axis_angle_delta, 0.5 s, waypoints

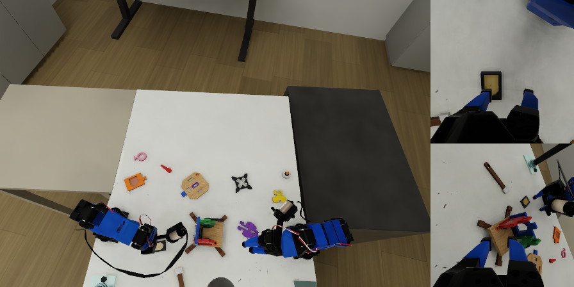R -38 -126 149, -18 73 -66, 39 67 64, 24. L -36 163 50, 0 1 -100, 98 21 0, 42. Camera -90 -19 824, 47 2 -88, 8 -100 2

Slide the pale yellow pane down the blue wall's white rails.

right position: 0.0 0.0 0.0; rotation: -0.87 -0.13 0.47 0.1; gripper: 2.4
left position: -1.5 -2.5 -2.9; rotation: -0.85 0.29 0.44 0.6; gripper: 4.3
